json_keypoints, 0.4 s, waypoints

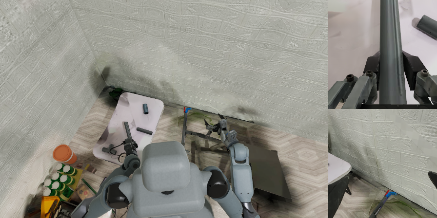R 424 -333 262, 93 25 -27, 27 -96 2, 101. L 396 227 51, 74 14 -66, 22 -97 4, 27. Camera -124 7 1359, 50 -3 -86, -10 -99 -2
{"right": {"points": [312.4, -362.8, 294.6, 407.5, -274.1, 260.5, 440.0, -391.0, 262.8]}, "left": {"points": [307.8, 210.7, 130.9, 401.5, 204.3, 52.4, 390.8, 250.5, 50.3]}}

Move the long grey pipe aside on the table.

{"left": {"points": [288.2, 186.9, 116.4, 378.2, 199.8, 37.5, 372.3, 218.8, 36.3]}}
